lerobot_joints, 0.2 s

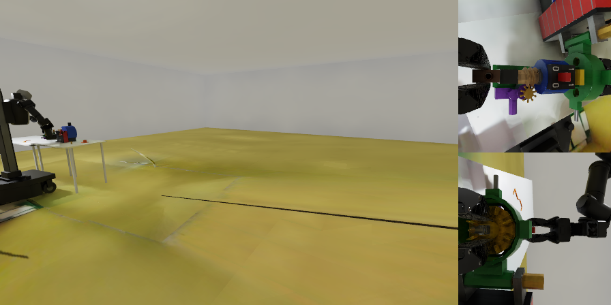R joints -22 -39 80 -69 -36 -51 21, 317 5 118, 32 95 -3, 95 -32 1, 25. L joints -42 59 -61 -98 5 7 -69, 382 192 122, -15 -48 -86, -94 33 -1, 18. Camera -1644 -3842 562, 90 38 -21, 39 -92 0
{"right_j1.pos": -21.8, "right_j2.pos": -39.1, "right_j3.pos": 80.5, "right_j4.pos": -68.6, "right_j5.pos": -36.5, "right_j6.pos": -51.1, "right_j7.pos": 20.8, "right_grip.pos": 27, "left_j1.pos": -41.9, "left_j2.pos": 59.4, "left_j3.pos": -60.9, "left_j4.pos": -97.5, "left_j5.pos": 5.3, "left_j6.pos": 7.5, "left_j7.pos": -68.7, "left_grip.pos": 19}

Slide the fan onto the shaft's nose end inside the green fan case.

{"right_j1.pos": -21.8, "right_j2.pos": -39.0, "right_j3.pos": 80.5, "right_j4.pos": -68.6, "right_j5.pos": -36.5, "right_j6.pos": -51.1, "right_j7.pos": 20.8, "right_grip.pos": 26, "left_j1.pos": -41.9, "left_j2.pos": 59.4, "left_j3.pos": -60.9, "left_j4.pos": -97.5, "left_j5.pos": 5.3, "left_j6.pos": 7.5, "left_j7.pos": -68.7, "left_grip.pos": 4}
